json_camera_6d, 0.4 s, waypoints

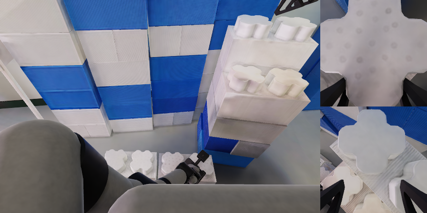R 423 -332 539, -33 22 92, 82 -42 39, 73. L 183 331 819, 40 33 86, 68 53 -52, 59. Base. Camera 1013, 0 -70 -72
{"right": {"position": [0.423, -0.332, 0.539], "rotation": [-0.474, -0.880, 0.042, 0.818, -0.422, 0.390], "gripper": 0.073}, "left": {"position": [0.183, 0.331, 0.819], "rotation": [0.620, -0.785, 0.012, 0.676, 0.527, -0.515], "gripper": 0.059}, "base": [0.000, 0.000, 0.000]}

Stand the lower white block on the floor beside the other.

{"right": {"position": [0.423, -0.332, 0.539], "rotation": [-0.473, -0.880, 0.042, 0.819, -0.422, 0.388], "gripper": 0.074}, "left": {"position": [0.182, 0.332, 0.821], "rotation": [0.622, -0.783, 0.015, 0.677, 0.527, -0.514], "gripper": 0.018}, "base": [0.000, 0.000, 0.000]}
